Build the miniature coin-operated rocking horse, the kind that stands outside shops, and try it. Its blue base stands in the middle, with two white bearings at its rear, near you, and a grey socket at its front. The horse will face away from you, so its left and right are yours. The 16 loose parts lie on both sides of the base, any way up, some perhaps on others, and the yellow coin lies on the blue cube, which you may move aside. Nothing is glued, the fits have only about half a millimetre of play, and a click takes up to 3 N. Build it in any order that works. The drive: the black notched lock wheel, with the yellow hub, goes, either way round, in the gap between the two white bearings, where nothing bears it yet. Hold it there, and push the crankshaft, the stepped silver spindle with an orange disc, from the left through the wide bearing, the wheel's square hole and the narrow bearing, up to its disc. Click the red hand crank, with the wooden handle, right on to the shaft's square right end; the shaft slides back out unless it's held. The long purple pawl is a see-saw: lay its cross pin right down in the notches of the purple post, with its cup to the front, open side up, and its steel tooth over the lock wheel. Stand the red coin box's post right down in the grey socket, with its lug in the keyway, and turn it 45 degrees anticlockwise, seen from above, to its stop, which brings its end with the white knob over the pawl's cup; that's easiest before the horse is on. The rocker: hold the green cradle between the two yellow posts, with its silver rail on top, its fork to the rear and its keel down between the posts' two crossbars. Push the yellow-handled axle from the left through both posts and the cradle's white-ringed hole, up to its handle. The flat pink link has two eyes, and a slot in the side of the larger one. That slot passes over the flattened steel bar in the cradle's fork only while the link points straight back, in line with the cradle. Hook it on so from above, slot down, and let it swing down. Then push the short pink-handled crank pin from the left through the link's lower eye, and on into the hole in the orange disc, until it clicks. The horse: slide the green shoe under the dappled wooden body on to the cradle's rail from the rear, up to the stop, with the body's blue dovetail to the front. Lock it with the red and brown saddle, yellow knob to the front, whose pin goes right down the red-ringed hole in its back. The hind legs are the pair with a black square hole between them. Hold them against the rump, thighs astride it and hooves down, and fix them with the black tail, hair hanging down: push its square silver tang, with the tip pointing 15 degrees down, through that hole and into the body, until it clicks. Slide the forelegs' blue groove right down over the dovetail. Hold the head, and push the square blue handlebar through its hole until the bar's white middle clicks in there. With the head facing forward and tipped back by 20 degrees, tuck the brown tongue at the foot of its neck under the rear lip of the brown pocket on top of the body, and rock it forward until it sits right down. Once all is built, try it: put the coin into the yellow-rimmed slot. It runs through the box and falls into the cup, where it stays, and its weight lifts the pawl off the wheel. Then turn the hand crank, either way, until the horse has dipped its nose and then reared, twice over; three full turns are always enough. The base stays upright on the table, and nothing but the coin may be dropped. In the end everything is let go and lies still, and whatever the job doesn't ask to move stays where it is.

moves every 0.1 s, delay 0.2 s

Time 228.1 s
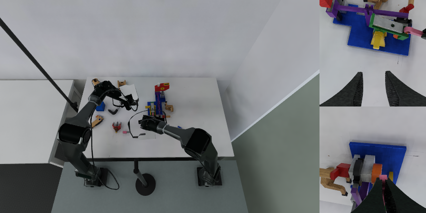C560 R496724354509588546401512497008 L467704374551584518530503405030

R498500500
R497500500
R495499500
R494499500
R494500499
R494499499
R494498499
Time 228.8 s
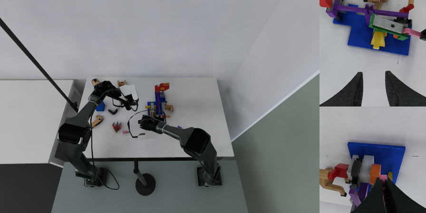C560 R495725355509588546401512497008 L467704374551584518530503405030

R494498499501498501494
R495499499500497505494
R495501499500496508494
R496500499500496507494
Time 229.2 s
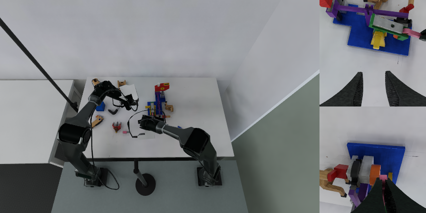C560 R495725355509588546401511497008 L467704374551584518530503405030

R496499499500497505494
R496498498499498503494
R496498498
R496498498
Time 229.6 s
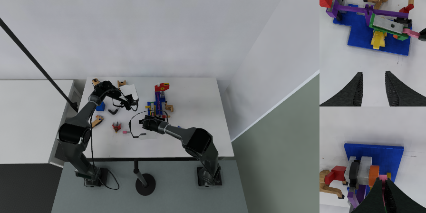C560 R495726355504588547400507495008 L467704374551584518530503405030

R496498498
R496498498
R496498498
R496498498
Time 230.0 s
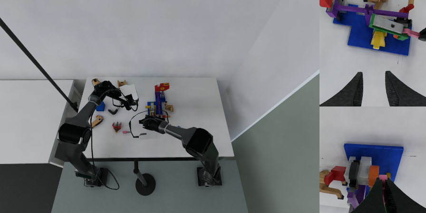C560 R495726355503589546400506495008 L467704374551584518530503405030

R497498498
R497499499
R497499499
R498499500
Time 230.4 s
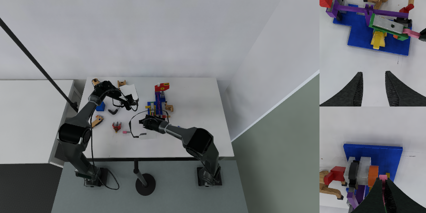C560 R495726355503589546400506495008 L467704374551584518530503405030

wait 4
R500502501501499503494
R502504502501499507494
R502504502500499507494
R500503502500500505494
R500502502
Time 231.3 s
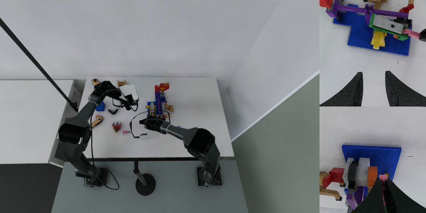C560 R495726355497589546400501493008 L467704374551584518530503405030

R501502501
R501502501
hold
hold
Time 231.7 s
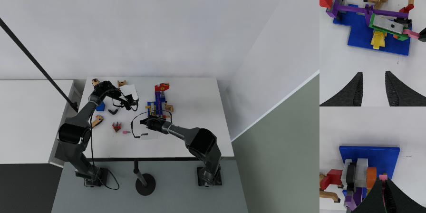C560 R495726355496589546400499493008 L467704374551584518530503405030

hold
hold
R500502501
R500503502
